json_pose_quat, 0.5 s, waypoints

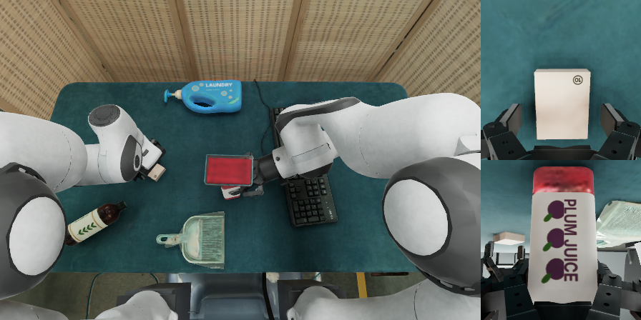R 372 -4 95, -20 88 -42, -97 -23 0, 51. L 454 277 32, -1 1 -100, -83 55 2, 75. Camera 142 -23 861, 37 -1 -93, -2 -100 0
{"right": {"position": [0.372, -0.004, 0.095], "rotation": [0.334, -0.660, 0.525, 0.421], "gripper": 0.051}, "left": {"position": [0.454, 0.277, 0.032], "rotation": [0.003, 0.473, -0.881, -0.007], "gripper": 0.075}}

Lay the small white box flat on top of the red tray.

{"right": {"rotation": [0.335, -0.660, 0.525, 0.420], "gripper": 0.012}, "left": {"position": [0.452, 0.275, 0.020], "rotation": [0.000, 0.473, -0.881, -0.001]}}
